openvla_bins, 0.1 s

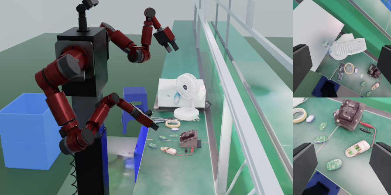R 31 141 1789, 68 49 55, 43 34 -84, 62. L 168 -311 2201, 56 79 25, 41 0 -91, 78. Camera 893, 0 -94 -34

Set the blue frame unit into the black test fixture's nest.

128 133 131 131 139 146 156 128 128 128 128 128 128 254
